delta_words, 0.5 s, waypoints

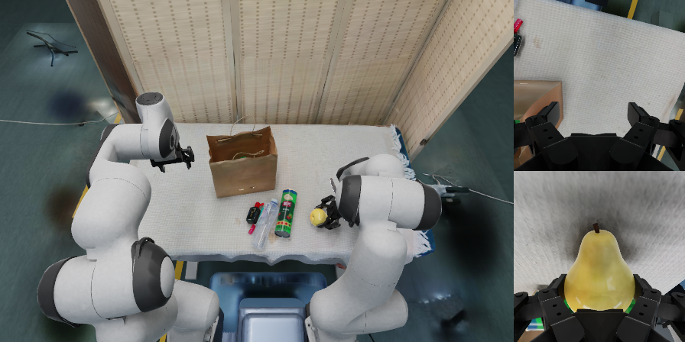R 281 1169 527, -64 77 -1, 1 -1 -100, 71. L -278 875 583, 0 100 -1, -98 -1 -18, 79. Camera 1205, 1 84 55, 100 -1 0

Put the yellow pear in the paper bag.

R left 12 up 45 away 6 tipnear 1 cw 2 tipright 1 close 40 L right 0 tipaway 0
